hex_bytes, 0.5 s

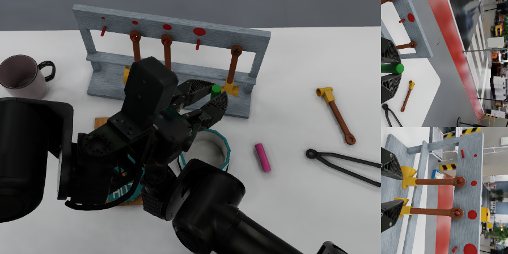R -63 746 411, -12 34 93, 99 1 12, 35. L 59 558 310, 62 43 65, 73 -3 -68, 15. Camera 865, 3 91 41, 100 -3 0

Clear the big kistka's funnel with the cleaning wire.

86676291F7FC7D7812A16800800800800800800FFF
